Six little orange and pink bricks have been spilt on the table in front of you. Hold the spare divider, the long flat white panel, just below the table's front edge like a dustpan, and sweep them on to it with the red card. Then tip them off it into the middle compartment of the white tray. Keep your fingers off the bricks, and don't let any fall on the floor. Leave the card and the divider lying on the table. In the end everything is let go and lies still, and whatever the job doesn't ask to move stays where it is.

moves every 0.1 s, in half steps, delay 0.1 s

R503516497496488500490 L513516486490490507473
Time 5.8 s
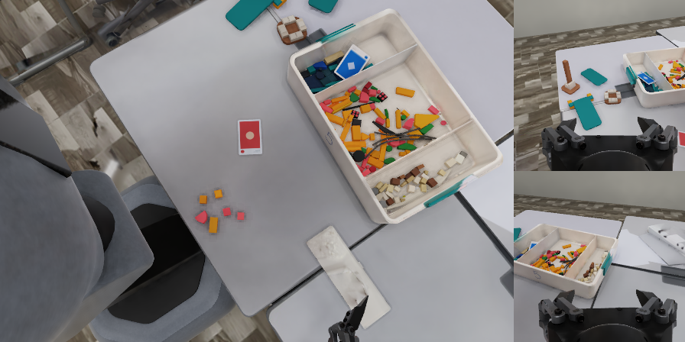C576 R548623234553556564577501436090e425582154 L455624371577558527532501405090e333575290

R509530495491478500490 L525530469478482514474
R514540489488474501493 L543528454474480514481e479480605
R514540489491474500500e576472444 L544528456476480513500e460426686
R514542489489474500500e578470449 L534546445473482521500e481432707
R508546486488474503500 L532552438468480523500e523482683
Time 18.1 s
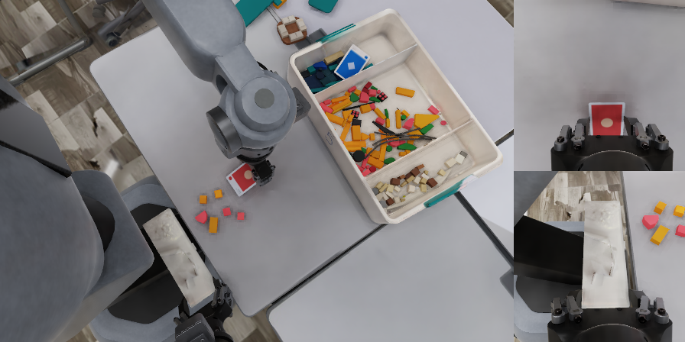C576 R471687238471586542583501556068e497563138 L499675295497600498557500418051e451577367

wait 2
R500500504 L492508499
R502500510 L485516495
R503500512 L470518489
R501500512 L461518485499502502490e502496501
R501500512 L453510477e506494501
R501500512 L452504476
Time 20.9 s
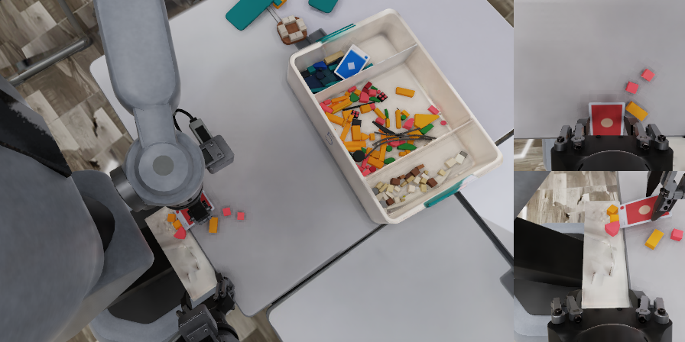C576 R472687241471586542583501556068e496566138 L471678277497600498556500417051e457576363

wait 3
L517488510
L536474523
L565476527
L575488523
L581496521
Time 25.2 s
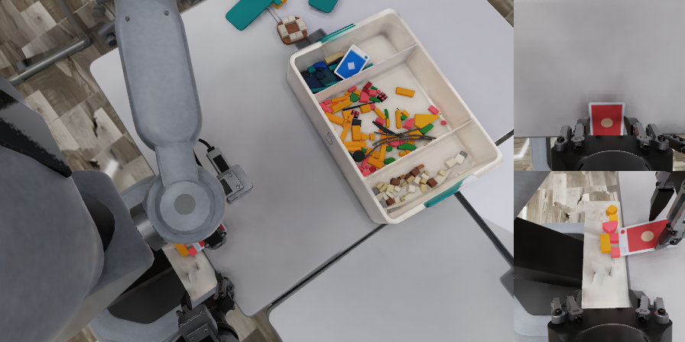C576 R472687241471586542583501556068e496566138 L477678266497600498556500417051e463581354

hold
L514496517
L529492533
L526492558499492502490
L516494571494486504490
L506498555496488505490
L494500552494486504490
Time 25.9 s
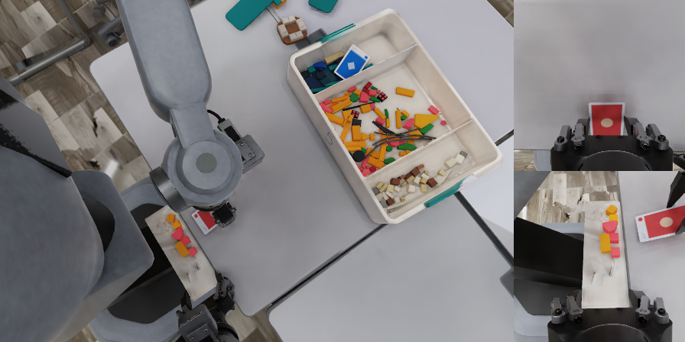C576 R472687241471586542583501556068e496566138 L481677277495600495560499420051e457578362

L482502555490482507490e419502553
L477504566491478509490e408504553
R500492500 L478502558490478508490
R498482499 L478502563488478508490
R498480499 L478504564490480507490
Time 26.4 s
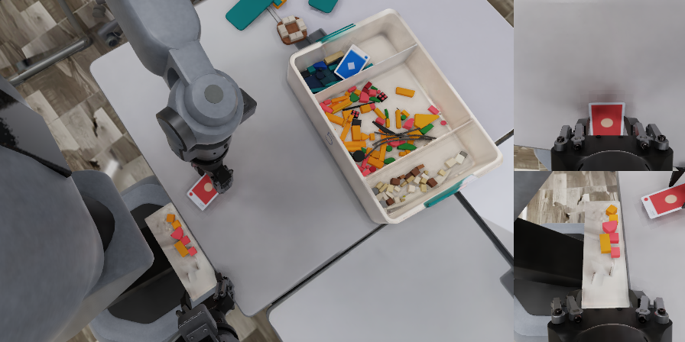C576 R472686241471586542583501556068e496566138 L477678289491599487571498430051e442576372

R513476506 L478504564490480508490e407502526
R528472511 L478504564490480508490e401508521
R534472513 L479506565491478509490
R546476519501502498490 L480504563490478508490
R557478524 L480504570490478508490
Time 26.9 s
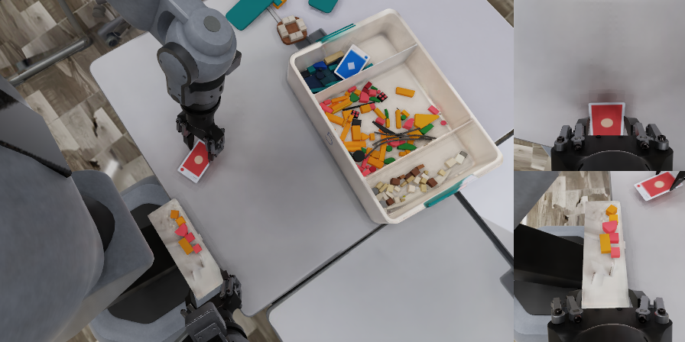C576 R476680242470586542583501556068e500562138 L471678306486596474583497445051e419574380

R564482524 L480506570492478507490e424500503
R565482525 L480506568492478507490e425508497
R570482525 L476506568490478508490
R569482527501504498490 L478506569492480507490
R569484527 L488508541496488505490
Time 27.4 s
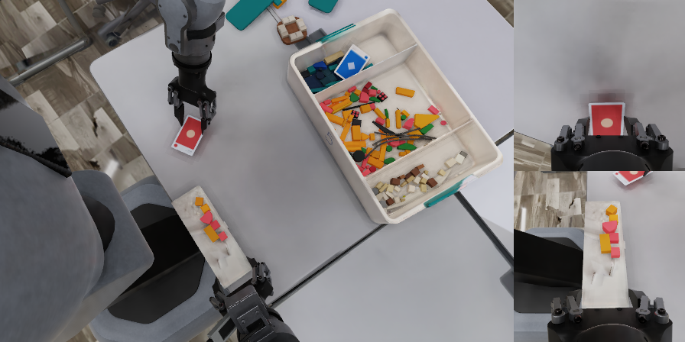C576 R490675249471586542583501555068e502564140 L466679322485592464592499461051e404572381

R567482526 L497508512499494502490e478524486
R575480529 L502508501
R575480529e503532517 L500508500
R575480529e504536520 L499508502
R577480528501504498490 L501508503
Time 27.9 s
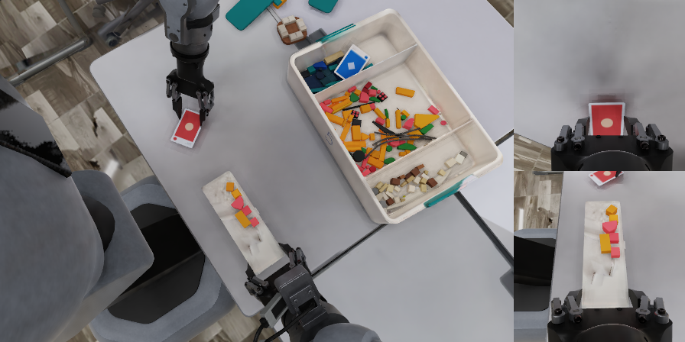C576 R506670255470586543584502555068e505569144 L464681325485591462593500464051e398576379

R554488518 L501504503e492518490
R551488519 L499506502e488520488
R556484523 L501506498
R576480530 L500508500
R552488517 L499506502
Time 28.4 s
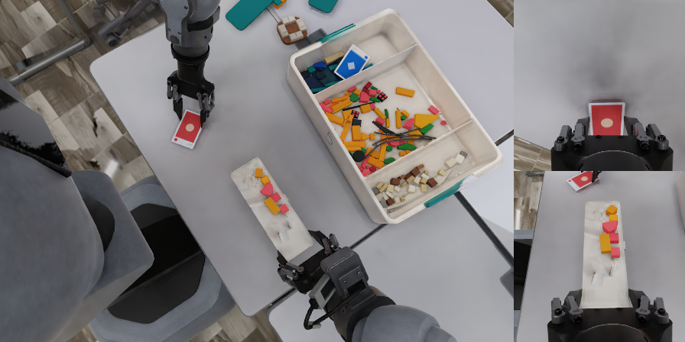C576 R520666261471586543584501554068e508576149 L465682325485591462594500465051e397578377

R550490516501504498490 L499506502
R556488521 L499506502
R575482529 L499508502e492516488
R551490519 L499506502e491518487
R551494519
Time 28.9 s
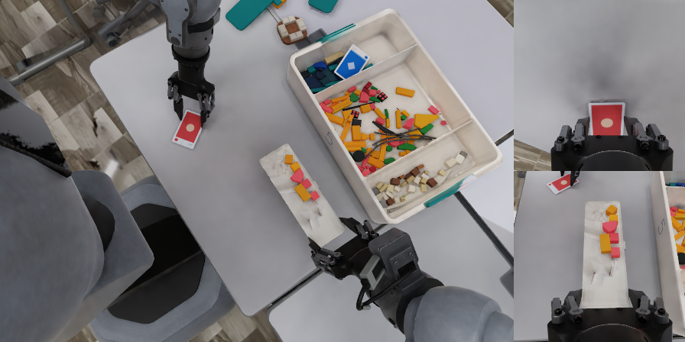C576 R533662266472586544585501553068e513581156 L465684325485591462593500464051e397580377

R558496522497502501490
R577492528
R552496517
R550500516
R558502522e535496535
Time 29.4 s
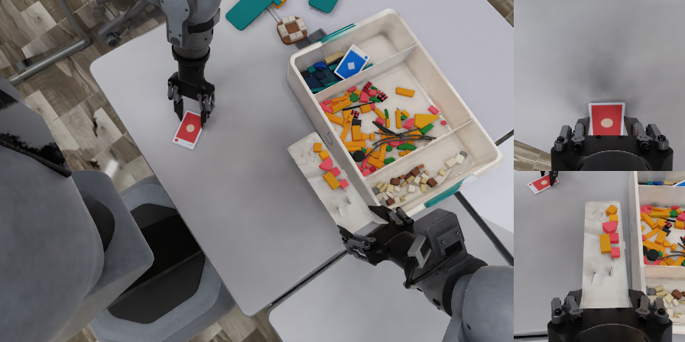C576 R546661271473586543585501552068e518584164 L465684325486591462593500465051e396581376

R575500529e544494544
R553500515 Le494510493
R547502517500504500490 Le493512492
R558504522
R575500529e540490549
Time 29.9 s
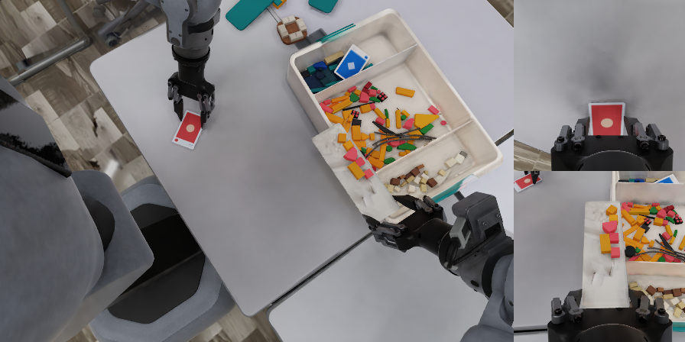C576 R559662277473586543586501551068e526585173 L465684325486591462593500464051e396582375

R553500515e533480528
R553502513
R559504520
R573500528
R552500517500504500490
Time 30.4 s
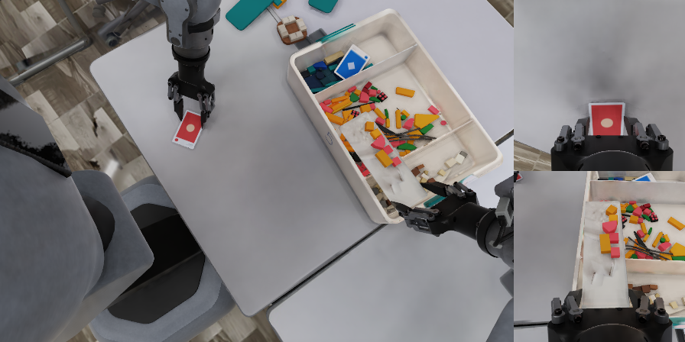C576 R573662283473586544586501551068e533583184 L465684325486591462593500465051e395582375

R551500514495504498490e530474536
R558500517491502496490e536468547
R548492520494502495490
R535496509492502494490
R532500506486502492490
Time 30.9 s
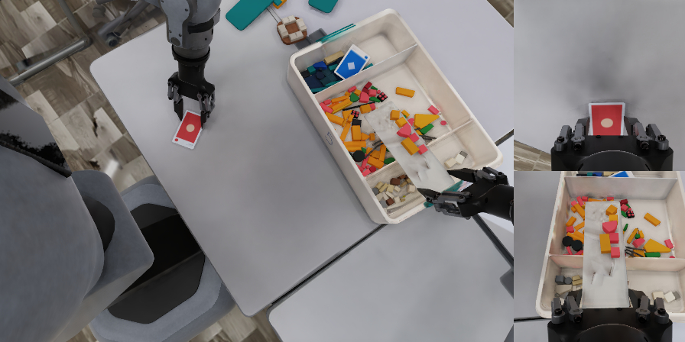C576 R584661288476588541587501550068e540580195 L465684325486591462593500464051e395582375

R528492517484500491490e525468533
R518488515484500491490e525464527
R511490505484500491490 Le496508494
R504490506484500491490 Le496508494
R497490507486500492490
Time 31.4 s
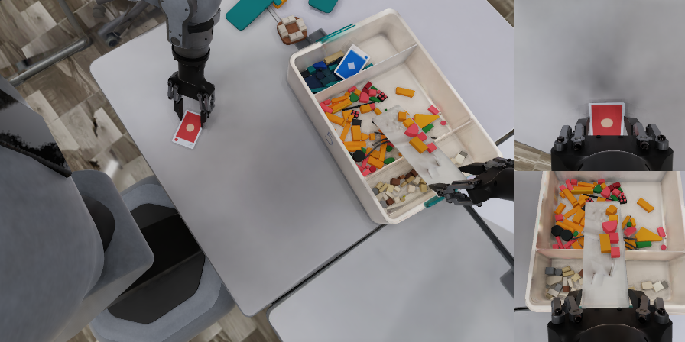C576 R590660289483595527587501549068e544573202 L464684325485591462593500464051e395583374

R495490511488498492490
R497492507488498492490e516468514
R496490509488500492490e518464515
R499488506486500492490
R499488506488498492490
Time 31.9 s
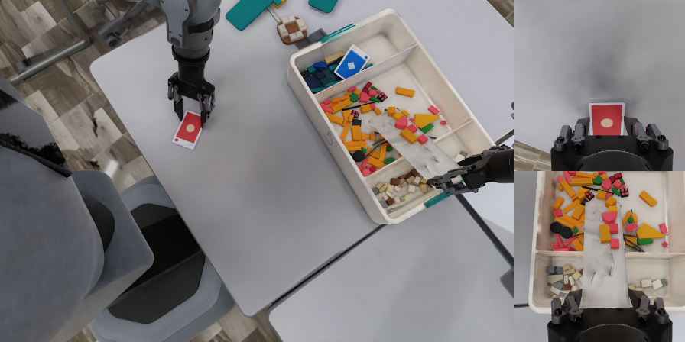C576 R589658291490598516587501548068e547568205 L465684325486591462593500464051e395583374

R497490507494498495490
R498490505495500496490
R498490504493500497490e512468512
R497488507493500497490e514460517
R505488504492500494490
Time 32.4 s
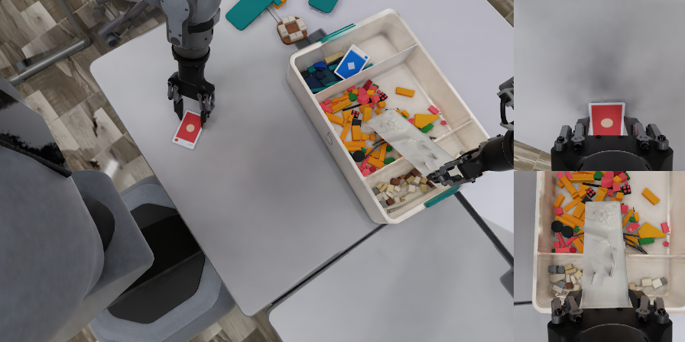C576 R587656293493599509587502549068e549564209 L465684325486591462593500464051e395583374

R502494501
hold
hold
hold
R490504482515500507490 L500500500500500500515
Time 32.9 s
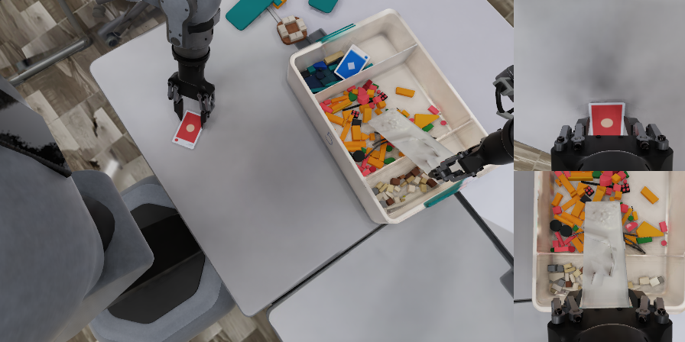C576 R588655293495600506587501549068e550562209 L465684325486591462593500464051e395583374

R479510469528500515490 L500500500500500500515
R477518450533502519490 L499480502500500500512
R471516456533500519490 L499460502
R463514459533500519490 L496450514508500497500
R456516456531502518490e468508415 L492452523514500493500
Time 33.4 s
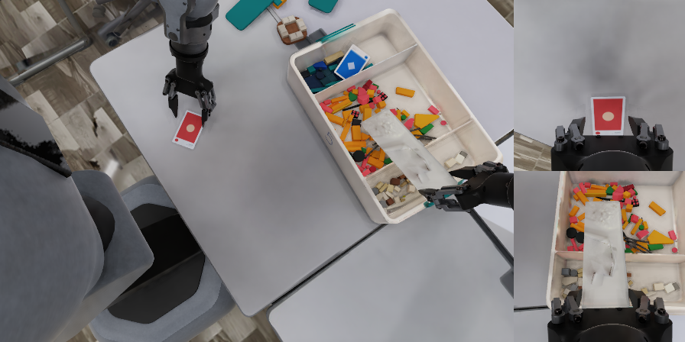C576 R582657285482593530587501550068e545565191 L464679325485592463593501464065e394581375

R442516463517504510490e470500425 L488460521514500493500
R433514470505504502490 L487466518513500495500
R417506485505500502490 L488470517511500494500
R448502490 L492480512506500496500
R451504487 L492482512508500497500
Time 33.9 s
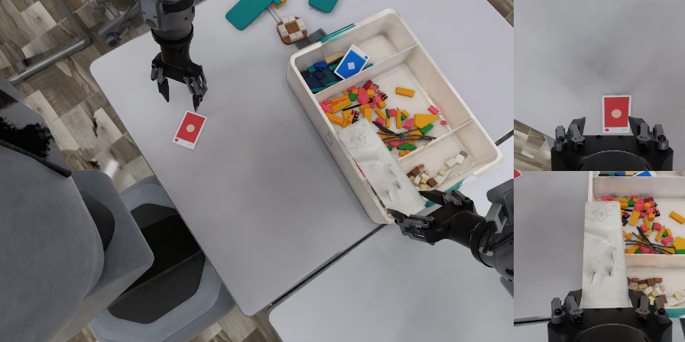C576 R568660278477588542588501548068e538565175 L461671331490596473593500464065e388574377

R443504485502504501490 L489478515511500496500
R425510477 L485470518513500495500
R448506488503500503490 L491480511508500497500
R448506488504500502490 L497492501
R442510483504504502490
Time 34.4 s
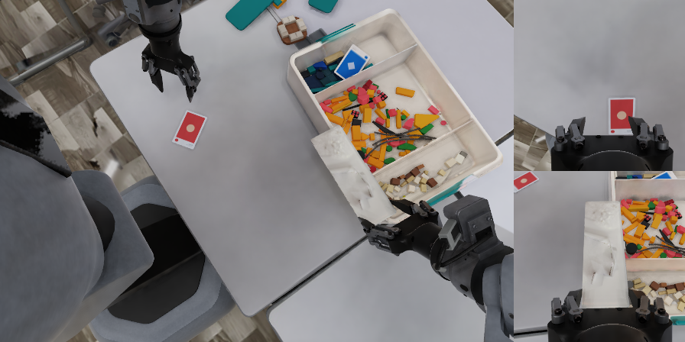C576 R555661274477587543588500547068e534564167 L459667333492598481593500464065e384570378

R423514476e468500459
R437534480e474512475 Le504488506
R454554486 Le503486508
R466554487
R474552490
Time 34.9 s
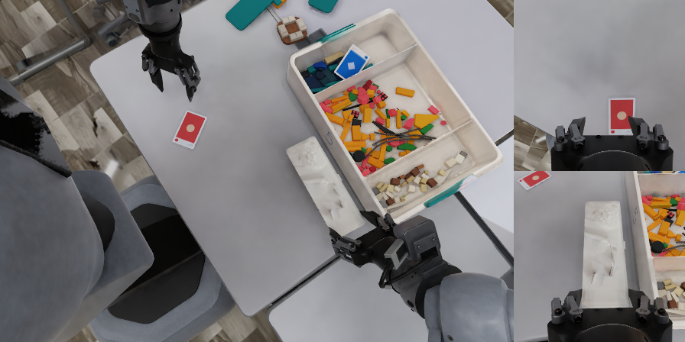C576 R542668270476586545589501546068e529565161 L459666334492598481593500464065e385569379

R486550492
R489546491
R491538491
R494530493
R495526496
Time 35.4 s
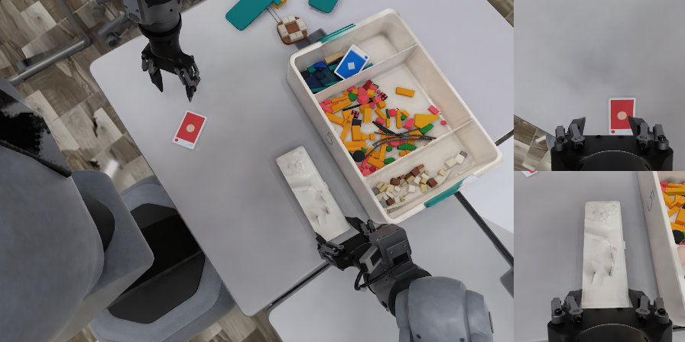C576 R538678268476586545589501546068e528569162 L459667334492598481593500464065e385569379

R497522497
R499518497
R499516497
R499516497e492512499 Le504490506
R499512497e490510498 Le504488506
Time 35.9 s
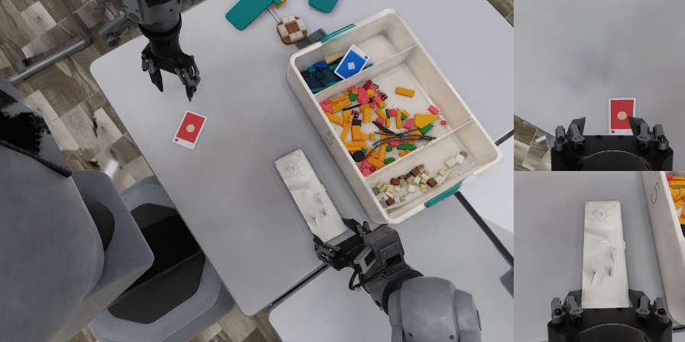C576 R538682268476586545589501546068e527571163 L459667334492598481593500464065e385569379

R498510499
R501510498
R500510500
R501506498
hold
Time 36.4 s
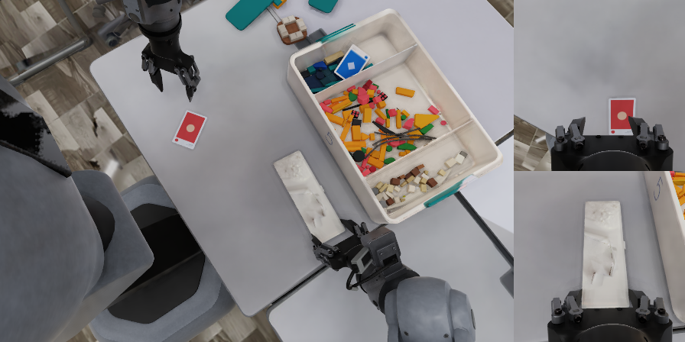C576 R537684268476586545589501546068e526573163 L459667334492598481593500464065e386567380

hold
hold
hold
hold
hold
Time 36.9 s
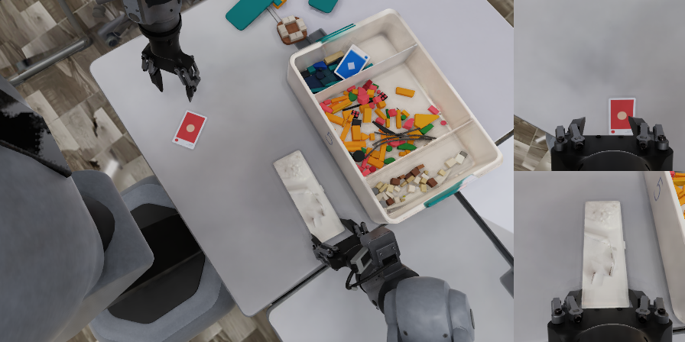C576 R537684268476586545589501546068e526573163 L459667334492598481593500464065e386567380

R501502498500502500516
R501502498500502500516
R501500498500502500513
hold
hold
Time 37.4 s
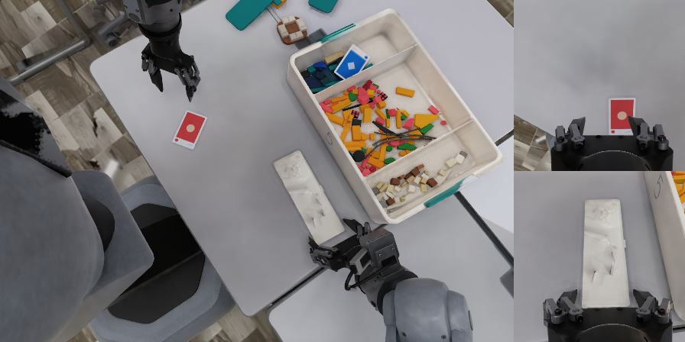C576 R537685268477586545589501545082e526572162 L459667334492598481593500464065e386567380

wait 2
R501480498
R502462495
R508448486
R513440482
R515438476
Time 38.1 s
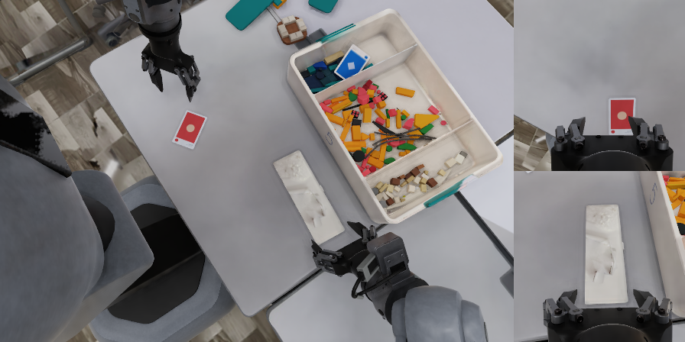C576 R538678265477586545590501544082e526568159 L459667334492598481593500464065e386567380

R514438478
R509462489
R504484500
R497496503
hold
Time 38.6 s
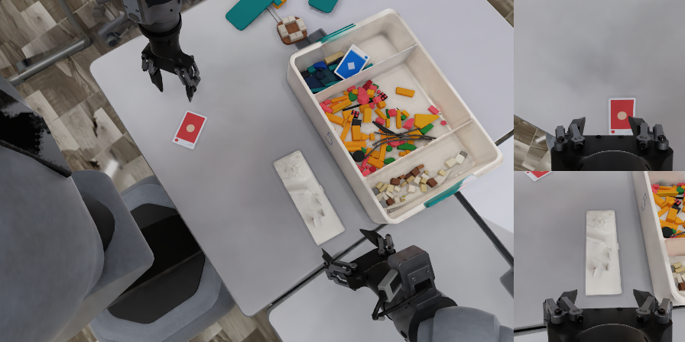C576 R541669261477586545590501544082e525561155 L459667334492598481593500464065e386567380

hold
hold
hold
hold
hold
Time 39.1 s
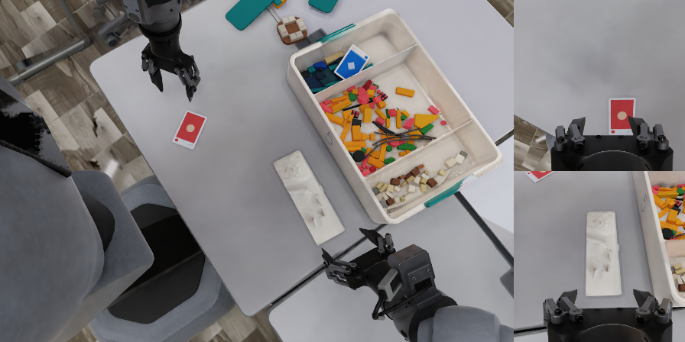C576 R541668261477586545590501544082e525561155 L459667334492598481593500464065e386567380

hold
hold
hold
hold
hold
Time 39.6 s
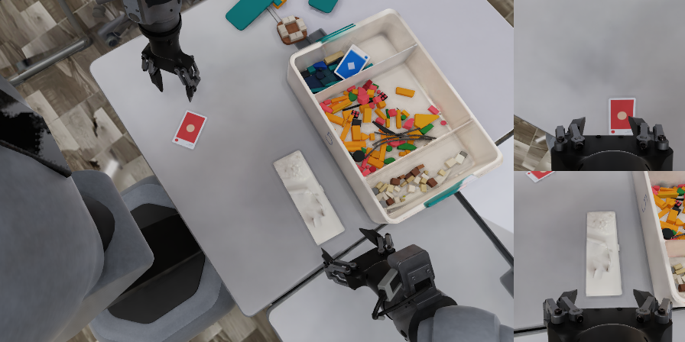C576 R541668261477586545590501544082e525561155 L459667334492598481593500464065e386567380

hold
hold
hold
hold
hold
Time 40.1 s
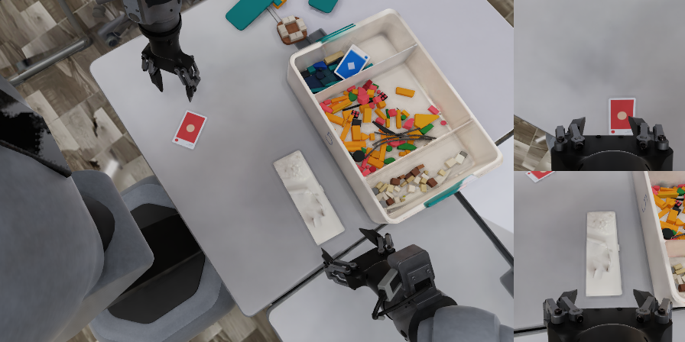C576 R541668261477586545590501544082e525561155 L459667334492598481593500464065e386567380

done
